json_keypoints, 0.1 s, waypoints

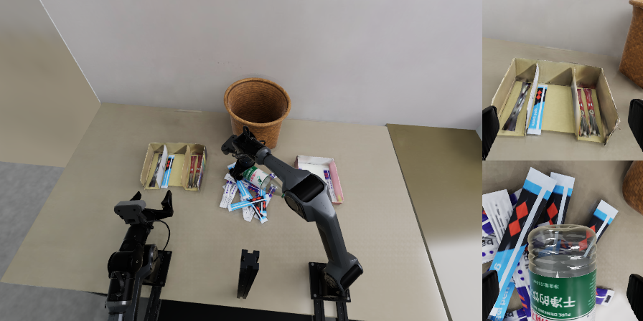R 377 2 94, 20 -7 -98, 79 -58 20, 100. L 179 295 190, 98 2 -22, 6 -98 20, 100. Camera -153 4 926, 56 2 -83, 8 -100 3
{"right": {"points": [352.9, 9.8, 210.7, 330.1, 36.4, 81.3, 424.5, -33.2, 105.8]}, "left": {"points": [61.4, 292.7, 216.0, 182.3, 236.3, 202.1, 174.8, 353.4, 177.9]}}

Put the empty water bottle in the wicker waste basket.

{"right": {"points": [367.7, 8.6, 173.2, 339.0, 33.2, 44.5, 432.9, -38.1, 65.7]}}
